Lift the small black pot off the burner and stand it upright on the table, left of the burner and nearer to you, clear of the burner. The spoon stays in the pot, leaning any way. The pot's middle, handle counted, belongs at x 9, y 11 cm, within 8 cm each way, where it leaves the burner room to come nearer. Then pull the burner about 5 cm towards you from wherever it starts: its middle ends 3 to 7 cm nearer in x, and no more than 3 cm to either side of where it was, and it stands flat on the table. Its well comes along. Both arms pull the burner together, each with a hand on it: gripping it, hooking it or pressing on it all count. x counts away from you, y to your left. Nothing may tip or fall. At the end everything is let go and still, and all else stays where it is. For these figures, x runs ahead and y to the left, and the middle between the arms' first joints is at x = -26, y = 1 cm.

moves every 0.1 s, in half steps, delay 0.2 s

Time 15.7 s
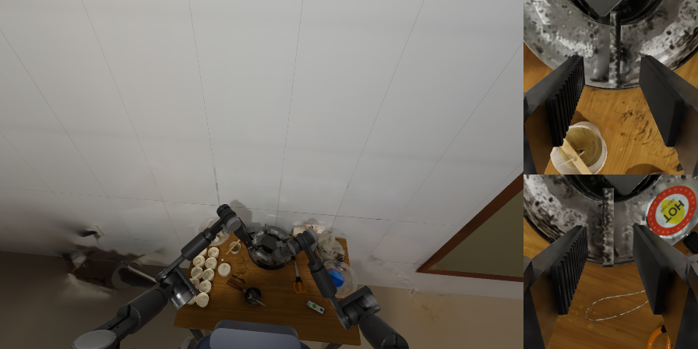C547 R526807396489594533596501528035e586769322 L499807411533594509528499404039e418758349

R499522510 L504524504
R499528510 L506530500
R499528510 L506528500e490496505
R500520506 L504520500e487492509
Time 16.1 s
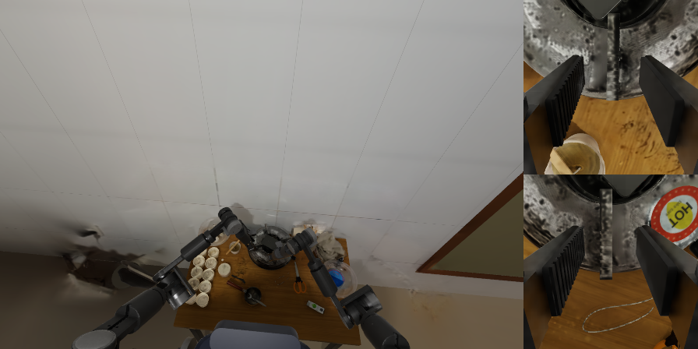C547 R526811398490594533596501528037e588769323 L499812412533594510529500404039e416758350

R500508500500500500464e510498503 L496508502500500502460
R500502498500500500464e510496505 L498500502500498500460
R502500502500500498476 L500500500500500500472
R502500502500500500492 L500500500500500500492
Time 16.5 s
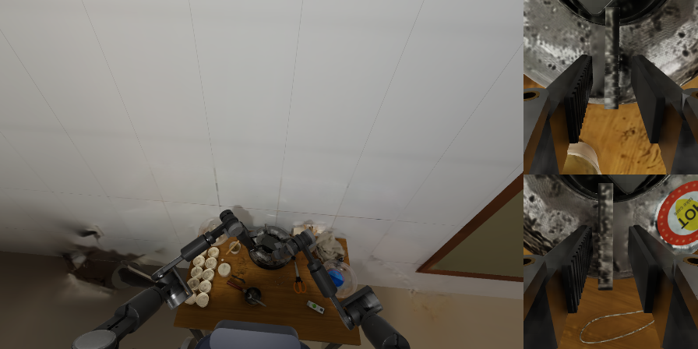C547 R526814398490594532596501528017e588770322 L500814412533594510528500404018e415757350

R500500500500500500492 L500500500500500500492
R500500500500500500492 L500500500500500500491
R499500488 L499500488
R498500476 L498500476
R498500472 L498502470
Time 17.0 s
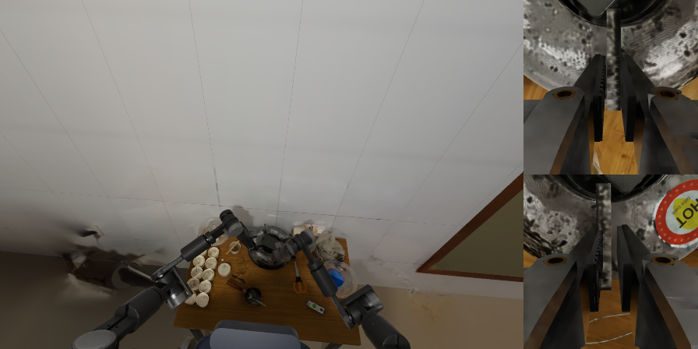C547 R526814398490594532596501528009e589770323 L500814412533594510528500404009e414758350

R498500474 L498502472
R498500474 L498502474e480504499
R498500472 L498500472e478504500
R498502472e518504497 L494502472
